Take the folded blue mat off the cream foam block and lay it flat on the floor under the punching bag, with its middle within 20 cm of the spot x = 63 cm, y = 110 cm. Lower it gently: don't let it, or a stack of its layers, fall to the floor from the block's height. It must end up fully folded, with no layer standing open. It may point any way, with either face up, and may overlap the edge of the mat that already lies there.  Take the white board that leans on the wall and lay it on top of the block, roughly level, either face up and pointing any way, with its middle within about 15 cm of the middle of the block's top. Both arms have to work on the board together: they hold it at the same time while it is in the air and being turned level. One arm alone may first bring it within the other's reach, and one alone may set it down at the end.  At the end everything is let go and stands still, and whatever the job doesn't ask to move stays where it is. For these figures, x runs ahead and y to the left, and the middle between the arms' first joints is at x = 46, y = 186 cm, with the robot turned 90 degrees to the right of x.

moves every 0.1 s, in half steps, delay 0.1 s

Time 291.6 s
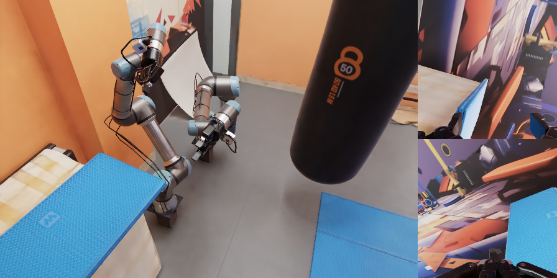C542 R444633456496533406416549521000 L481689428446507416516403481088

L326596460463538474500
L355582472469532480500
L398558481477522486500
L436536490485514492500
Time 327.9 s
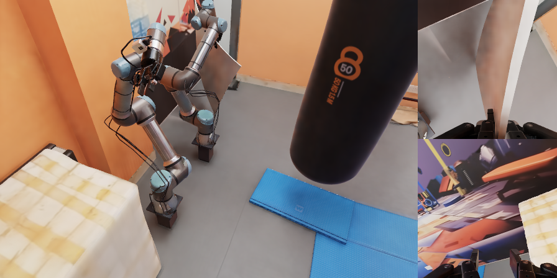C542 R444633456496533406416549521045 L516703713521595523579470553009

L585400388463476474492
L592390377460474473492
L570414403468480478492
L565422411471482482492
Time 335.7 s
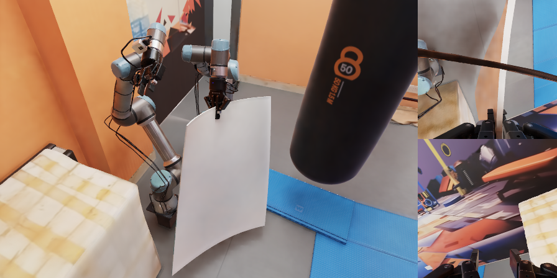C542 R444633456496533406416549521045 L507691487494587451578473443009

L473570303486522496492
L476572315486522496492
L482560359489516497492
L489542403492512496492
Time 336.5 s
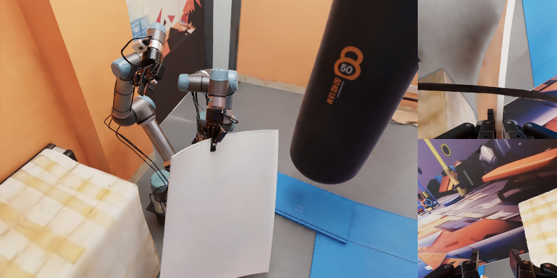C542 R444633456496533406416549521045 L502705453490583445568465436009

L501500496
hold
hold
hold
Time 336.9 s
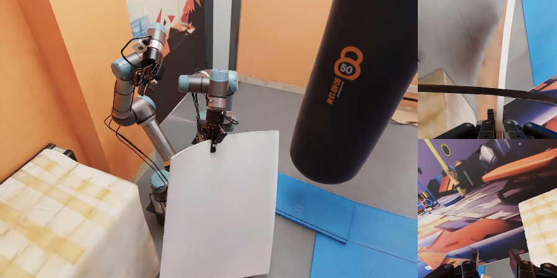C542 R444633456496533406416549521045 L502705452490583445568465435009

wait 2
R509504495503500503500
R533516484513500509500
R566538463530498516500
R599566440549500523500
R619598419570500524500
R627628402588502521500
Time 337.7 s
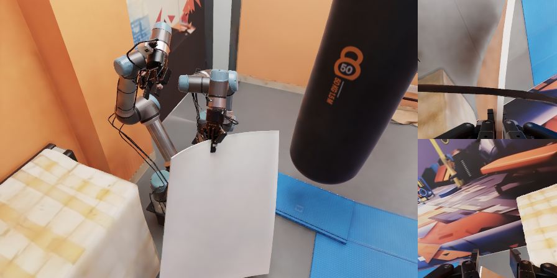C542 R451637453494542410413542526045 L502705452490583444568465435009

R621650391600506513500
R606660390607510502500
R587656396608514490500
R566638408600516479500
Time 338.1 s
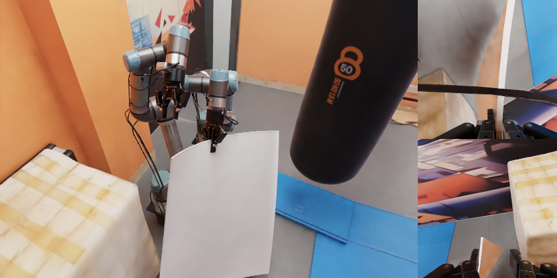C542 R466654440488573433411522540045 L502705452490583444568465435009

R548614424584518474500
R533582446564516476500
R520550464541512483500
R511528480524508488500
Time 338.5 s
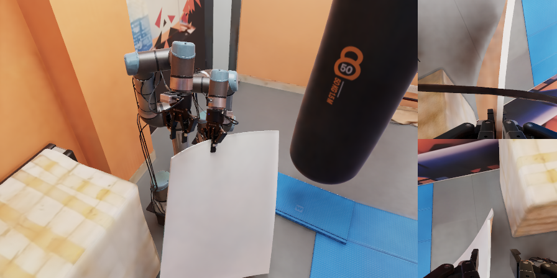C542 R473669431492593465416512552045 L502705452490583445568465435009

R505514490511504495500
R503506495505502496500
R501502497
hold
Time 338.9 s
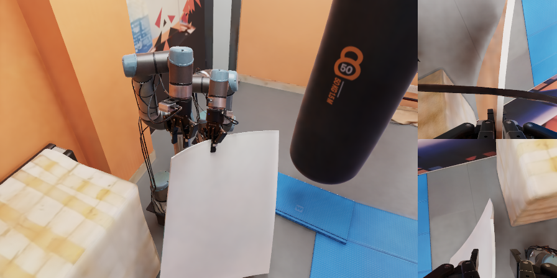C542 R474671429494596472417511555045 L502705452490583445568465435009

hold
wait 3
R499506498
R499522490
R498548482
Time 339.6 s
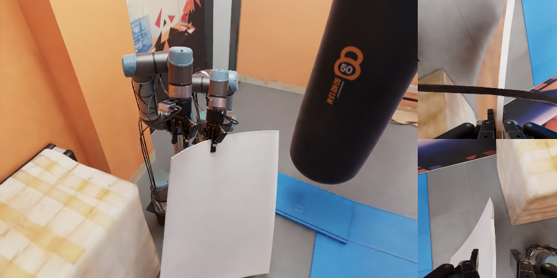C542 R474671429495596472417512555045 L502705452490583445568465435009

R499574475
R497598471
R496606474
R496594480
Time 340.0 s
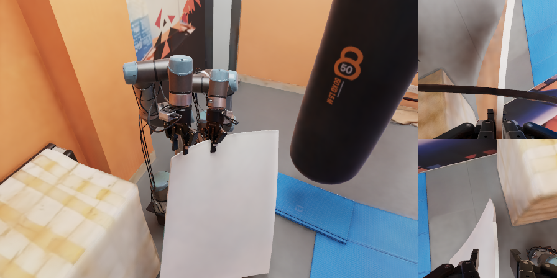C542 R474679426495596472417511555045 L502705452490583445568465435009

R498568486
R498544492
R499524496
R499512498
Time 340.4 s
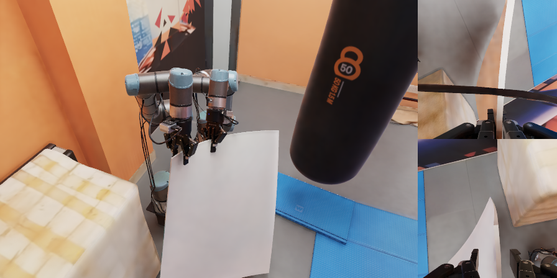C542 R473688424495596472417511555045 L502705452490583445568465435009

R500506500
hold
hold
hold
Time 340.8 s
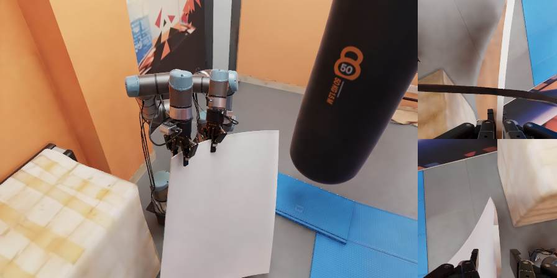C542 R473689424495596472417512555045 L502705452490583445568465435009

hold
hold
R500498500501498502460
R500498500501498502460
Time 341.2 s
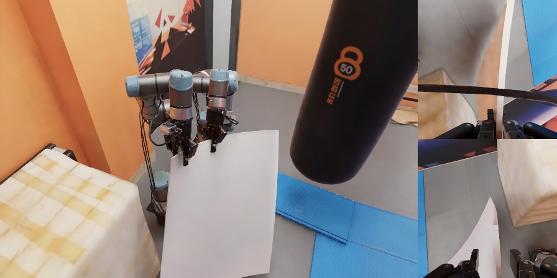C542 R473689424495596472417512555045 L502705452490583445568465435009

R500498500501498502460
hold
R500500500500500500469
R500500500500500500484
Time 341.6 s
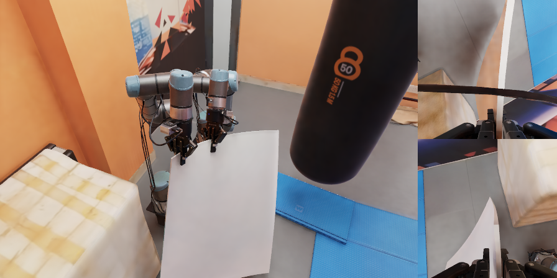C542 R473689424494596472417511555013 L502705452490583445568465435009

R500500500500500500491
R500500500500500500491
R500500500500500500491
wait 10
R510490497495502497491 L511492495496500499492
R518480497492502494491 L522482491491502497492
R536460493484504490491 L544466480483504493492
R550444491479506486491 L561452473477506488492
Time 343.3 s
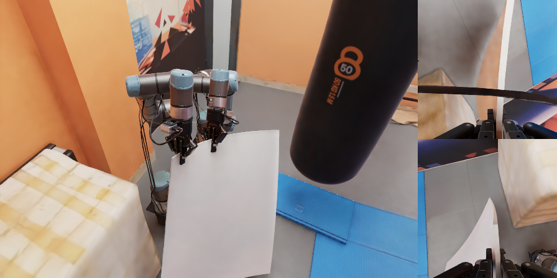C542 R474688424495595471417512555009 L503704451490582443567464436009

R567424492469508480491 L583432464467508483492
R579406490461510476491 L600418457459510477492
R583396491456512474491 L606408450454510474492
R584392495453512471491 L609402447451512471492
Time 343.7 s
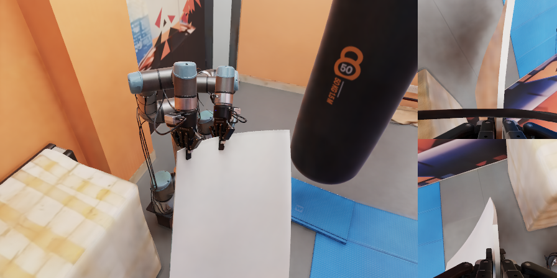C542 R481680423500592460420524555009 L512697447493575434563452439009

R579394499451512471491 L605402448449510472492
R576396502451512469491 L602402452449510470492
R569402506451510469491 L593404455449510470492
R562406510451510469491 L587406456449510470492
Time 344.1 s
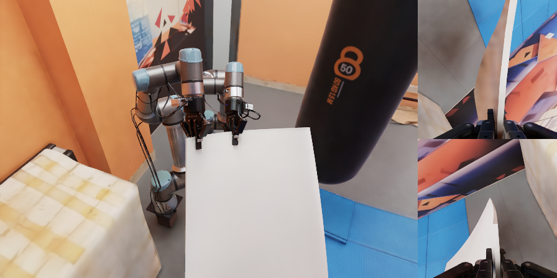C542 R491667422508581442427544552009 L525685441498560420553433448009

R554412513451510469491 L577408459449510470492
R547418517450510467491 L570410462449510470492
R539424519448510468491 L560414465449510470491
R534428523448510468491 L553416467449508470491
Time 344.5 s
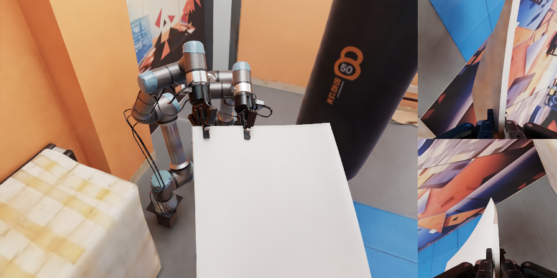C542 R497656422514565426436563544009 L535673436501542409542417463009

R525434526449510470491 L543418470449508470491
R519440528449510470491 L535420472449506470491
R511446528451510469491 L526424475449506472491
R505452530451510469491 L518426478449506472491
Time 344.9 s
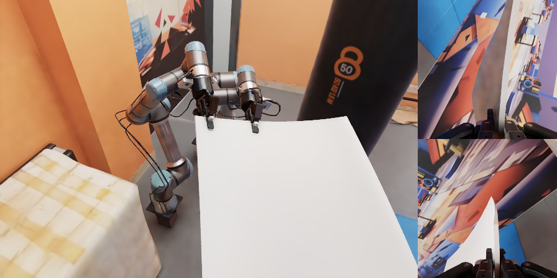C542 R500648425517545413446579530009 L540663433502521402530407481009

R501464525461508474491 L512442484459504477491
R500476519469506480491 L507458487469502482491
R498484515479504488491 L502470493479502488491
R499490511485502492491 L501480496485502492491
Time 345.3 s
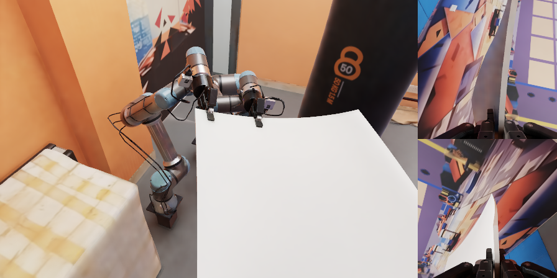C542 R501643428517527405456588517009 L542655431501503400520402497009

R499494509490500495491 L501486496490502495491
R500496506492500496491 L499490496492500496491
R500498506492500496491 L499492496492500496491
R499498504492500496491 L499492496492500496491
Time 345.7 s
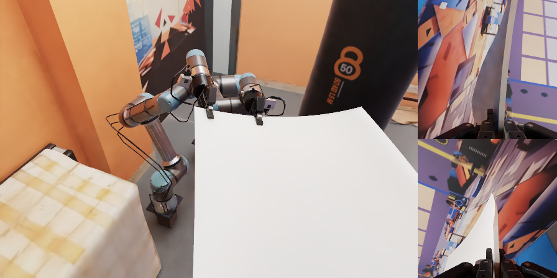C542 R500641429517522404459590513009 L542653430501498400517402502009

R499498504492500496491 L499492496492500496491
R499498504495500497491 L499494496495500497491
R499498504495500497491 L499494496495500497491
R499498504 L499494498495500497491
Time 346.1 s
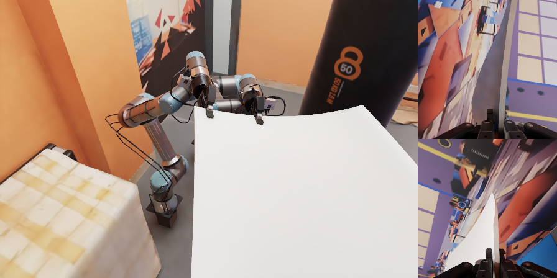C542 R500641429517519403461591510009 L542652430501495400516401505009

R499496504495500497491 L499494498495500497491
R499496504495502497491 L497492497494500495491
R497496505492502496491 L497492497494500495491
R497498503495502497491 L497494497495500497491
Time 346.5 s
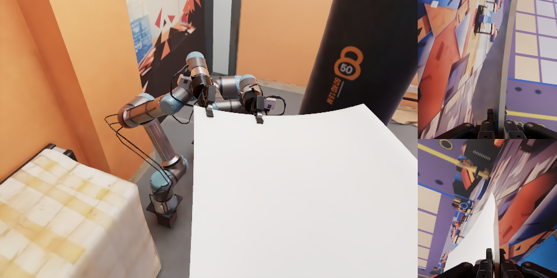C542 R500641430517517403462592509009 L542651430500493400514401507009

R499500503 L499496496
hold
hold
hold
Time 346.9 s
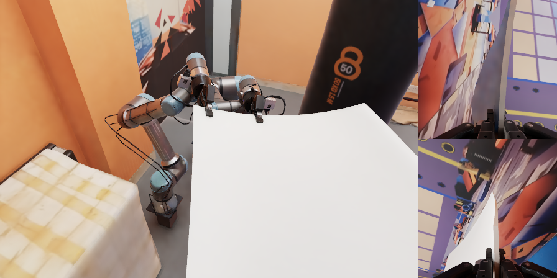C542 R500640430517515402463592508009 L542650430500491400514401509009

hold
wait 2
R500498513500498500531
R497496524500498500531
R496496535500498500531
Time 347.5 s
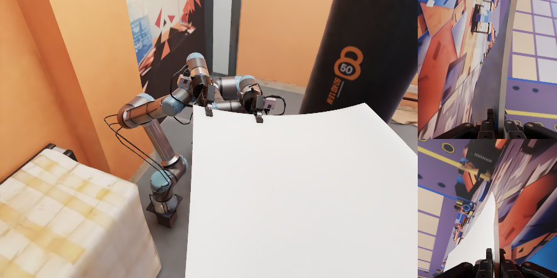C542 R500640430517515402463592507009 L542650430500491400514401509009

R494494542500500500531
R491492545500500500520
R489492547500500500505
R490492549
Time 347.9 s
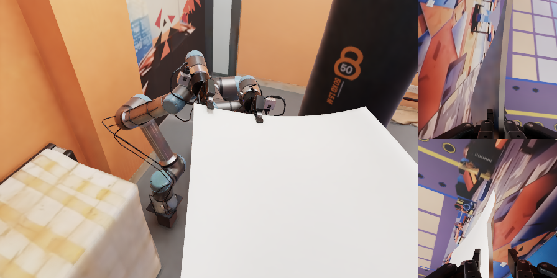C542 R499640435517515403463592507040 L542650430500491400514401509010

R492492549
R493494538
R481474546496488493500
R467456554492476488500
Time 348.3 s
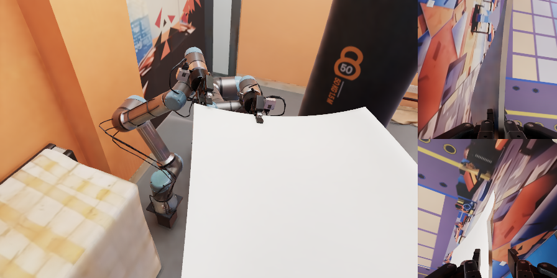C542 R498639441518515403463592507040 L542650429500491400514401509010

R450436568486466481500
R436422578483458478500
R448438562486466483500
R463456543490476488500
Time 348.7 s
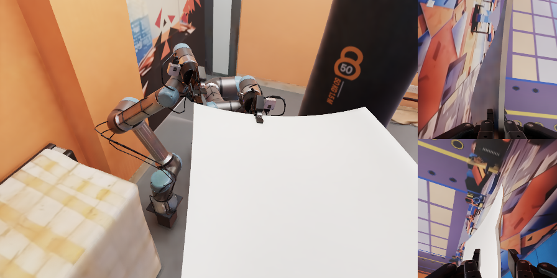C542 R493632448530509405468595499040 L542650430500491400514401509010

R479474525494486494500
R489486512497494497500
R495494506
R497498503
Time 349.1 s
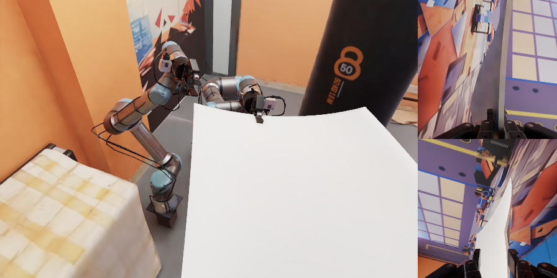C542 R489628452538504407472596493040 L542650430500491400514401509010

hold
hold
hold
hold
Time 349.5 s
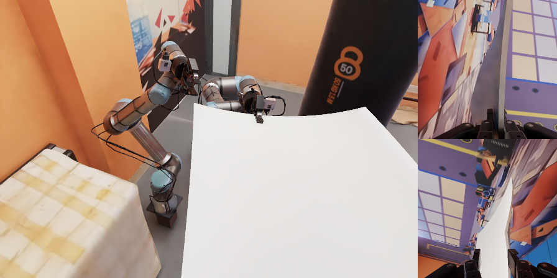C542 R489628452538504408473596493040 L542650430500491400514401509010

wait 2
L465512490498508501491
L368546466497524503491
L229594442496548508491
L244592445496544508491
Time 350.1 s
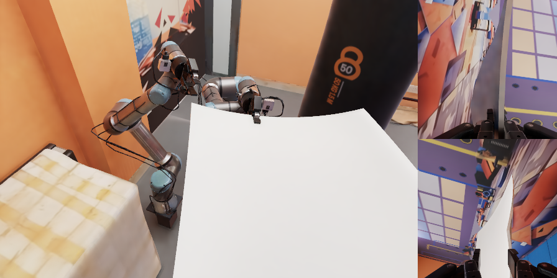C542 R489628452538504407473596493040 L537651428497490401514401509010

L295574459498534507491
L206604472499550509491
L269584484498538507491
L134630507499562511491
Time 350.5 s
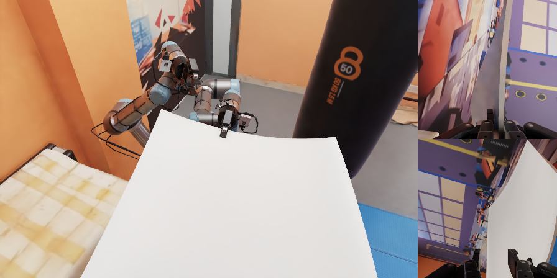C542 R489628452538504407473596493040 L506662422479488403519402508010

L205608514499550509491
L274582515500538506491
L200612553500552508491
L269588546500540506491
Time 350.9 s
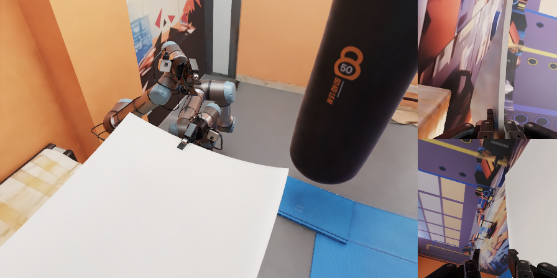C542 R489628452538504407473596493040 L470674423460486409524403504010

L314572541500532506491
L252596577500544508491
L310576563500534506491
L259594595502546508491
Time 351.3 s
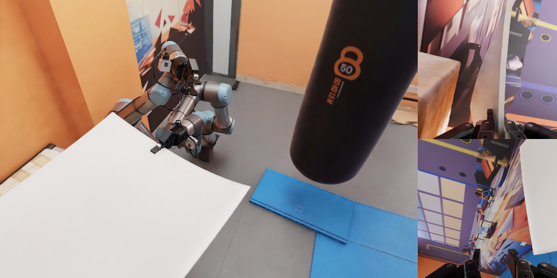C542 R489628452538504407473596493040 L443684429446485417527404500010

L319574577502534506491
L339566575501532504491
L393546552501520504491
L433530533501512502491
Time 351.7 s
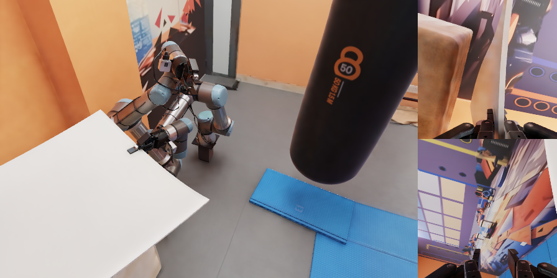C542 R489628452538504407473596493040 L419693439434483427529404495010

L464520519501506502491
L484512509
L493508504
L496506501
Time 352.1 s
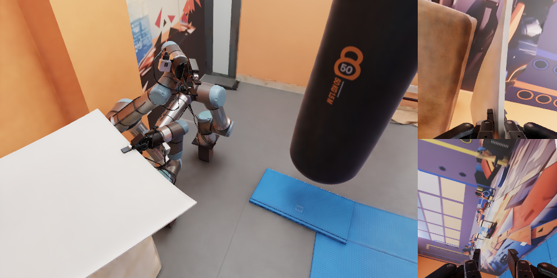C542 R489628452538504407473596493040 L413696442431483429530405494010

L499504498
hold
hold
hold
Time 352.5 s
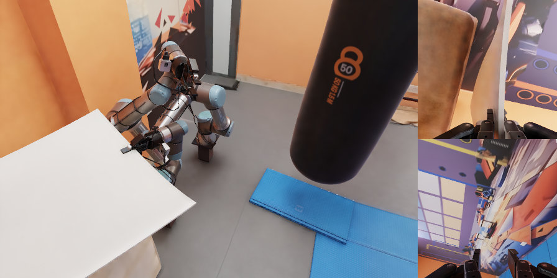C542 R489628452538504407473596493040 L412696442431483429530405494010

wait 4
L502504499501500497491
L502510499503500495491
L503516501503500495491
L503518501505500494491
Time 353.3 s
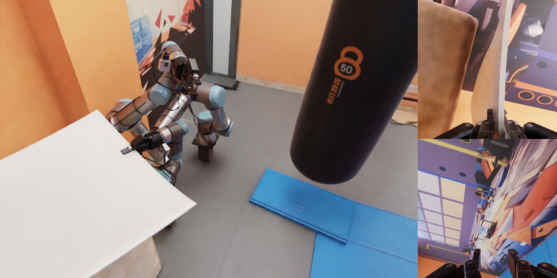C542 R489628452538504407473596493040 L413697442431484429529405493010

L503518503503500495491
L503516503503500495491
L503514503
L501512504503500497491
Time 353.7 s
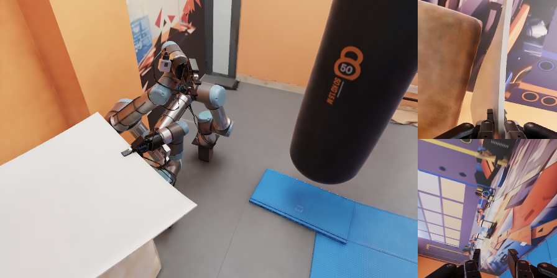C542 R489628452538504407473596493040 L413700442431486429527404492010

L501510504503502497491
L501510504505502496491
L501508504505502496491
L501508504505502494491
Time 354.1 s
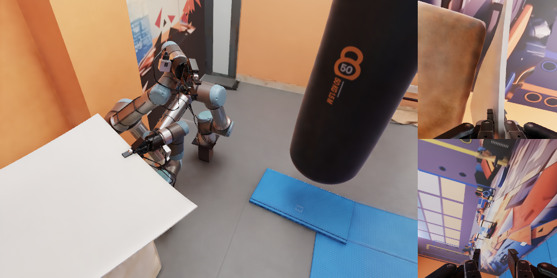C542 R489628452538504407473596493040 L413701442431489429526404490010

L501508504
L501506504
L499506504503500497491
L499506504
